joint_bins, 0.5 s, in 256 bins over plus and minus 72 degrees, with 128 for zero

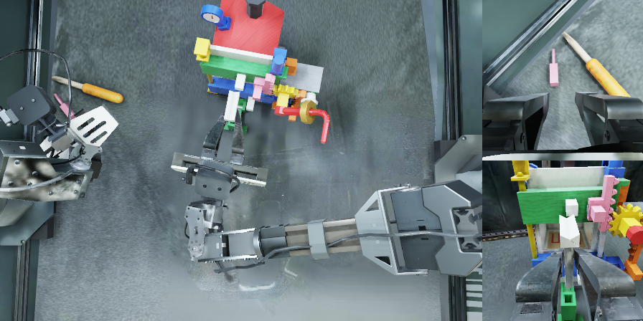R joints 11 52 -23 -77 107 120, 122 19 148, 98 -19 -5, -19 -98 1, 9. L joints 3 -1 53 37 69 -145, 129 318 64, 53 40 -75, 59 -81 -1, 26. Camera 2 -2 719, 8 1 -100, -1 -100 -1

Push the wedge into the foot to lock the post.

128 131 127 128 128 129 0 132 129 130 131 123 126 113
